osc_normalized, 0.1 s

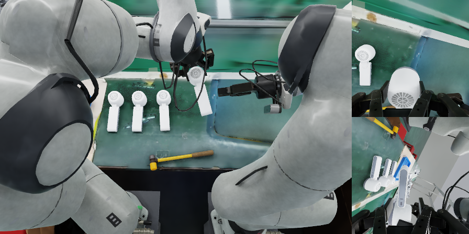R 358 -131 222, -4 98 -19, -46 15 88, 53. L 427 -52 224, 6 -23 -97, 21 -95 24, 59. Camera -99 -5 907, 47 3 -88, 2 -100 -2

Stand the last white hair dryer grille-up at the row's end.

[0.005, -0.060, 0.003, -0.027, -0.173, 0.169, -0.22, 0.014, 0.016, -0.101, 0.032, 0.023, -0.030, 0.58]
